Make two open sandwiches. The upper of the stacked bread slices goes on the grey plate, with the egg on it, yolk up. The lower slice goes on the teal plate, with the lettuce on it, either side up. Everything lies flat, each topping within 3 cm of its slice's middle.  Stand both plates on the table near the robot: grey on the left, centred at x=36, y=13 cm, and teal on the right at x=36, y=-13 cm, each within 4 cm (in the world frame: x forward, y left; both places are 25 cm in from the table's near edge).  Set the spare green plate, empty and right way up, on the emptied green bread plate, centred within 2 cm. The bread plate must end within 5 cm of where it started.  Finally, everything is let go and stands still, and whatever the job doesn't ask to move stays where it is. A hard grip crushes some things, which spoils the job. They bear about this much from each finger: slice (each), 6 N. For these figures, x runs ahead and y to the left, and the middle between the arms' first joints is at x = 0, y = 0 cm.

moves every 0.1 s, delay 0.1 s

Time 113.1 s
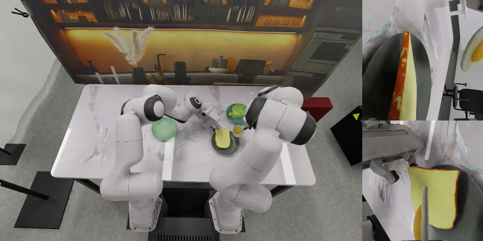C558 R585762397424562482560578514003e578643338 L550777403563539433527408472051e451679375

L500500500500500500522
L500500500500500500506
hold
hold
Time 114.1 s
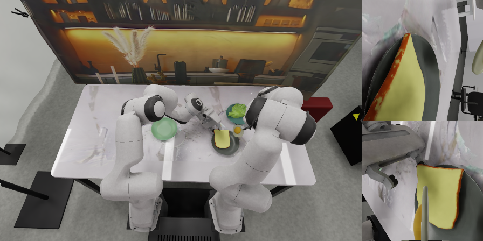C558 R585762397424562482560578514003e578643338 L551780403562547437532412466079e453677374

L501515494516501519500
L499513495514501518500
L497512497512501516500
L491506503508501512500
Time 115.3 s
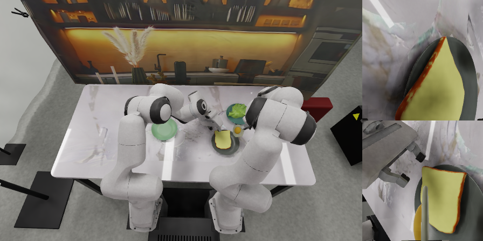C558 R585762397424562482560578514003e578643338 L549783406552570450548428449078e459669369

L502490491498502503500
L506494485498501503500
L511496482498501503500
L514497481498501503500
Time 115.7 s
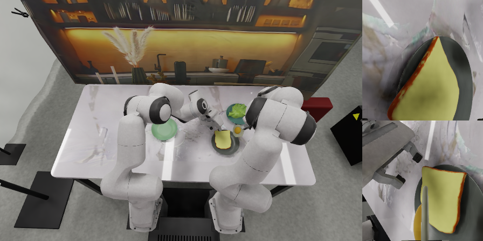C558 R585762397424562482560578514003e578643338 L549782405551570450547428449078e459668368

L515497483499500503500
L511497488500499503500
L510497491500498503500
L508497492500498502500
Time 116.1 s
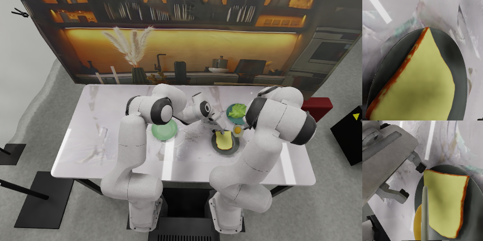C558 R585762397424562482560578514003e578643338 L553782400549570448547428448078e461668367

L508496493
L508496493
L508497493500498502500
L508498493500498502500
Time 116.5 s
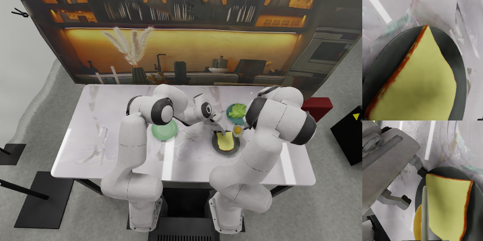C558 R585762397424562482560578514003e578643338 L555782398549570448547429448078e462668367

L509499493500498502500
L507499494500498502500
L505499496499498502500
L503498498499498502500
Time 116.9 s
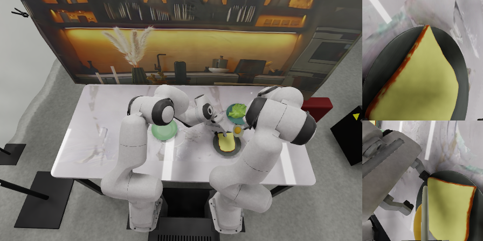C558 R585762397424562482560578514003e578643338 L556783396549570448547429448078e463668367

L503498499499498502500
L502498499499498502500
L502498499499498502500
L502498499
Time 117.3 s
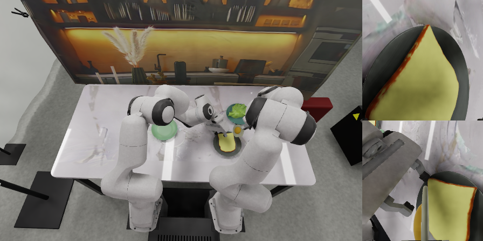C558 R585762397424562482560578514003e578643338 L557783396549570448548429448078e463667366

hold
hold
L499499502
L498499502
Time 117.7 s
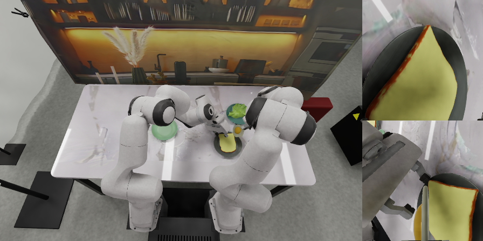C558 R585762397424562482560578514003e578643338 L557782395549570448549429449078e464667366

L499499502
hold
hold
hold
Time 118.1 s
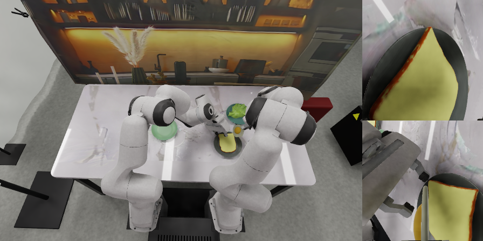C558 R585762397424562482560578514003e578643338 L557782396548571449549430449078e464667366

hold
R496501491500500502500 L496490503500500500460
R491501483499500504500 L491480508500500500460
R489501478499500505500 L483470512501500500460
R489499477499500506500 L474462514501500500477
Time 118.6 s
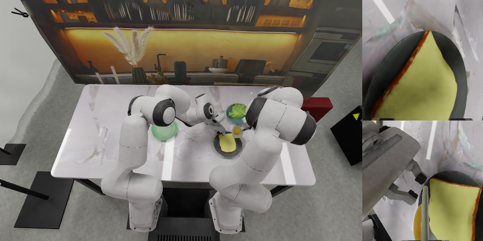C558 R583763395423561481559580514003e577643338 L557780397549572450550430448029e464665365

R492497480499500505500 L471464513
R495495485499500504500 L462475511502501501500
R496494488499500504500 L455487509503501502500
R496493490499500503500 L450497507505502503500
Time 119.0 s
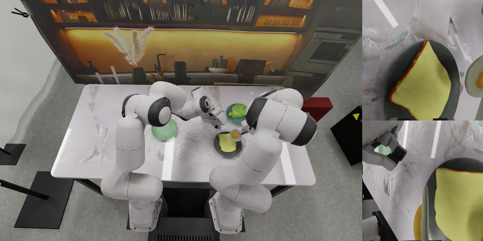C558 R580764390421558480556582514003e577642337 L550771404549574453551432447015e460659361

R497493492500501503500 L458501503504503502500
R498493494 L457502504505504502500
R500493495 L456502506507504502500
R501494496 L452502508508504503500
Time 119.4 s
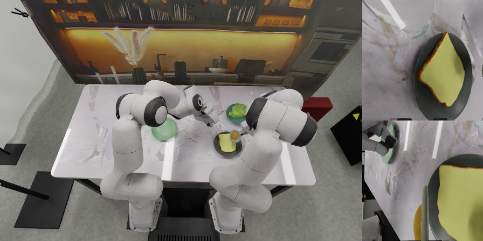C558 R579764388420557481555582513003e577642336 L538771407548576457553436445015e456655359

R501494497 L459502507508504502500
R500495498 L458502508508504503500
R500496498 L457503508509504503500
R500498499 L453504510510504503500
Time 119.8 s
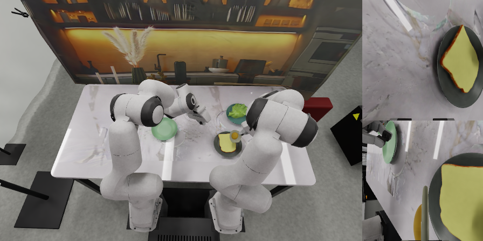C558 R580763388419556481555583513003e577641335 L526771411546580461554440441015e452652356

L461504507508504503500
L459504507508504503500
L457504508509504503500
L453504510510504503500
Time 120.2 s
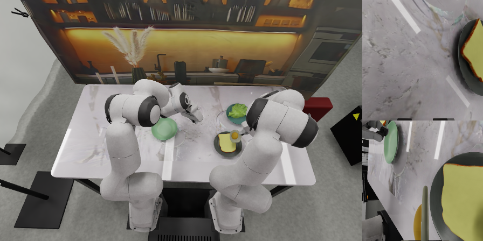C558 R579762387419556481554583513003e577641335 L514772415544583467556446437015e449649354

L460504508508504503500
L459504508508504503500
L458504508508504503500
L455505510509504503500
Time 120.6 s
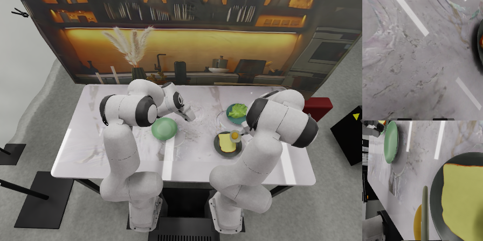C558 R579762387419556481554583513003e577641335 L502772419542587473557452433015e446648353

L462504507507504503500
L460504508508504503500
L459504508508504503500
L455505510509504503500
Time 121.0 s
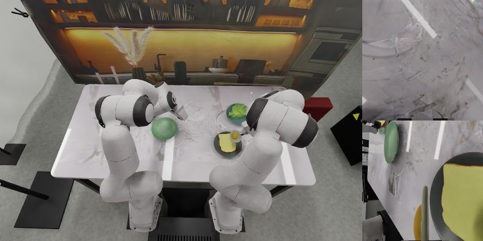C558 R579762387419556481554583513003e577641335 L491773423540589479558457430015e443647351

L462504507507504503500
L461505507507505503500
L460505508508505503500
L456505510509505503500
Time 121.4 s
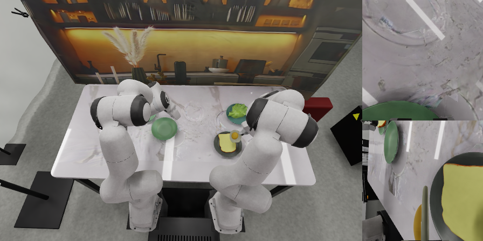C558 R579762387419556481554583513003e577641335 L479773426539591485558463428015e440646351

L463505508507504503500
L461505508507504503500
L460505509508504503500
L456505510509504503500
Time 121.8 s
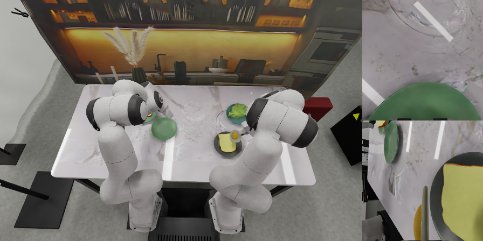C558 R579762387419556481554583513003e577641335 L467774430537593492559470425015e437646350

L463505507507504503500
L462506508507505503500
L461506509507505503500
L457507511508505503500
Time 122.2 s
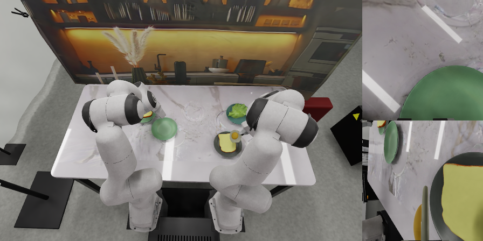C558 R580762387419556481554583513003e577641335 L455774434535594499560477423015e434646350

L465507510507504503500
L463509511507504502500
L462510513507504502500
L458511516508504502500
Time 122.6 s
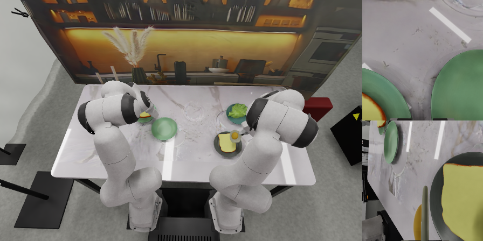C558 R579763387419556481554583513003e577641335 L444774437533594505560484422015e430646349

L465511515506504502500
L464512517507504501500
L466512518507504501500
L467512518507504501500
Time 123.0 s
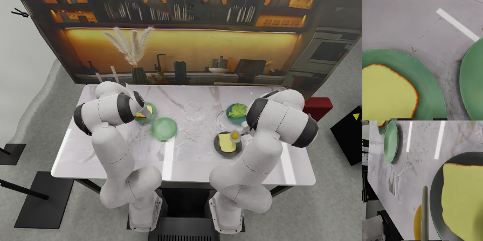C558 R579763387419556481554583513003e577641335 L432774440530595511560490420015e426647350

L475512515505504500500
L479511514505503500500
L483511513504503500500
L484510513504503500500
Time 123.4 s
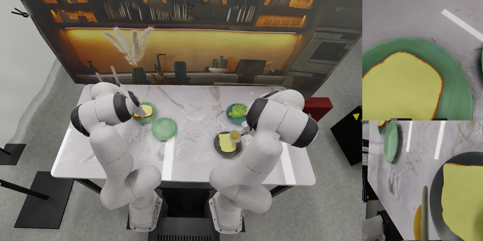C558 R579763387419556481554583513003e577641335 L424775443529594516560495420015e423649350

L486510512504503500500
L487510511504503500500
L491510509503503499500
L493510509503503499500
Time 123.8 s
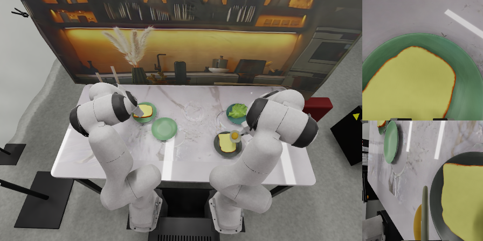C558 R579763387419556481554583513003e577641335 L420775444528594518559498420015e421650351

L493510509503503499500
L492509510503503499500
L492509510503503499500
L495509509503503499500
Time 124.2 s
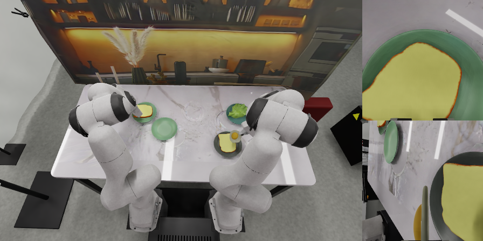C558 R579763387419556481554583513003e577641335 L417775445528594519559499419015e420650351

L497509508502503499500
L499509507502503498500
L500509507502503498500
L500509507502502498500
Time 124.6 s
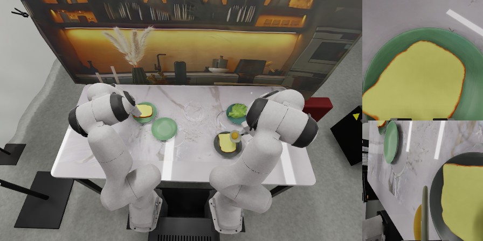C558 R580763387419556481554583513003e577641335 L416775445528594520559500419015e419651351

L501508507502502498500
L501508506
L501506505
L500503503
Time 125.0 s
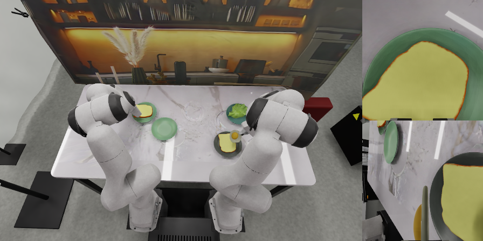C558 R580763387419556481554583513003e577641335 L416777447529593520558500418015e418652352

hold
hold
L501498499
L501498498
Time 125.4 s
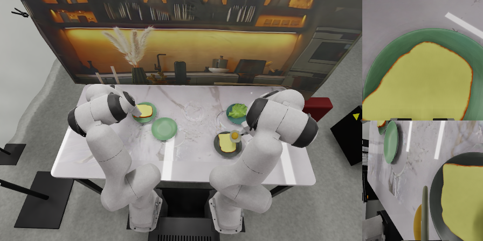C558 R580763387419556481554583513003e577641335 L416778448530593521557500418015e417654353

L500498498
L500499498
L500499498
L500499498
L500499498
L500499498
R492509501 L512501506
R484518502499499501500 L524503515499500501500
R478524503 L535506523
R476527503 L541508530499500502500
R476527503 L541512534
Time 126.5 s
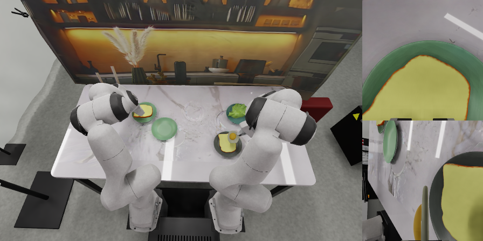C558 R576766388419555480553584513003e577643338 L423777450531593521557500418015e419654354

R483519502 L527513527
R485518501 L523515527
R488517500 L520515526498499502500
R488517500501502500500 L520514526498500502500
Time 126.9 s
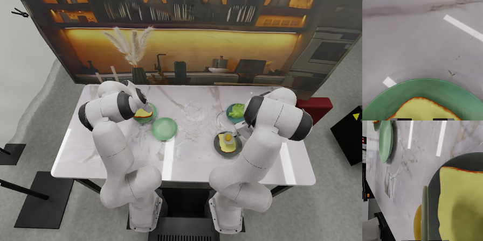C558 R571773389419554478553584512003e578646342 L435779457530593521556500417015e424657359

R490513499 L515512521498500502500
R493512499 L511516517498500502500
R495510499 L507520514498499502500
R496510500 L504522512498499502500
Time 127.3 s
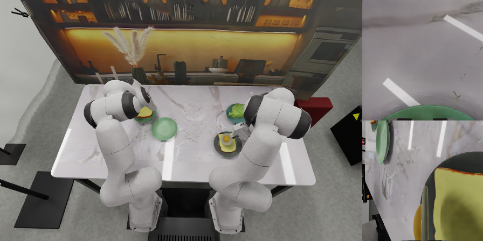C558 R569776389418553479552585512003e578647344 L440781461530593520556500417015e426660362

R496508500 L502519510498499502500
R496505501 L500518508
R497503501 L498516507
R497502501 L497516506
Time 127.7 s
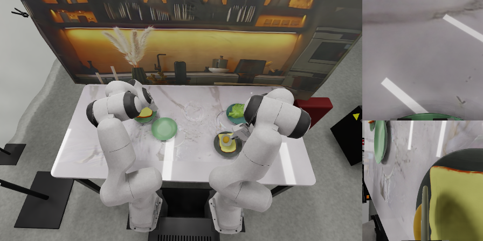C558 R569778389418553479552585512003e579648345 L442785462530593519556499417015e427663365

R497501502 L496516505
R497501502 L497516505
R497501501 L497516505
L497513505
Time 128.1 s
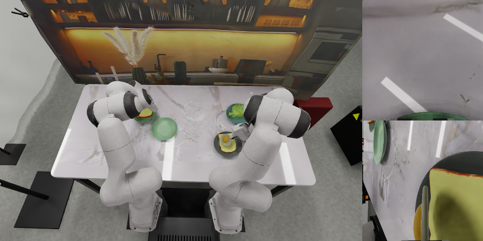C558 R569779390418554480553584512003e579648345 L441787462530593519556499417015e426665366

R500500498 L498510505
R501500497 L498508505
R501500497 L498507505
R501499498 L498507505
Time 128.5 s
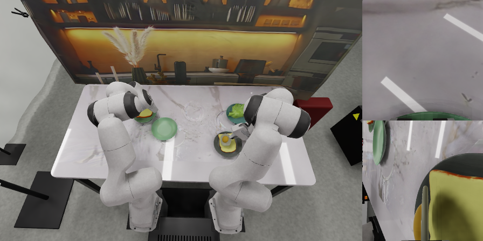C558 R568779390418554480553584512003e579648345 L441788462530593519556499417015e426666366

L498507505
L498507505
L500505504
L500503502
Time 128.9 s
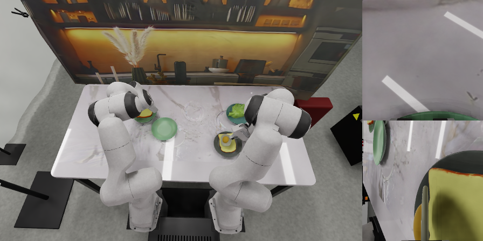C558 R569779389418554480553584512003e579648345 L440790463529594519556500417015e426667367

hold
hold
hold
hold
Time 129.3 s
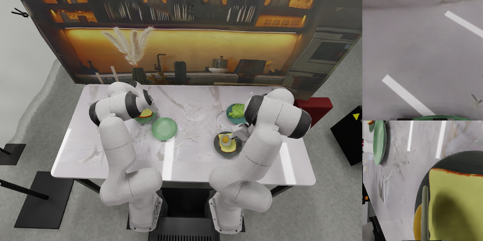C558 R568779389418554480553584512003e579648345 L441791464528594519556500417015e427667368

hold
hold
L500498499
L500498499
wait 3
R499500499500500500540
R500500499500500500540
R500500500500500500540
R500500500500500500523
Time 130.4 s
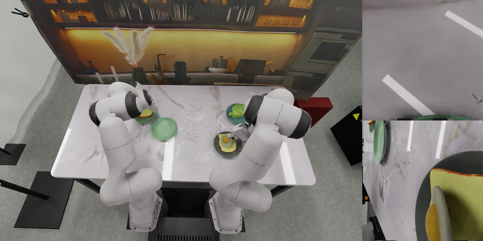C558 R568779389418554480553584512045e579648345 L440790464528594519556500417015e427667368

R500500500500500500510
hold
L501500498
L501500498
L501501498
R509499502 L497502495
R518498504 L493504493
R527487507 L490504491
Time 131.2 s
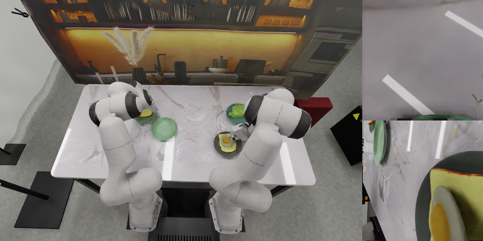C558 R569779389418554481553584512060e579648345 L440790464528594519556500417015e427667368

R533476510 L488505491
R530473509 L490503493
R530472517500498499500 L491503494500502502500
R529475525500498497500 L492503494499502504500
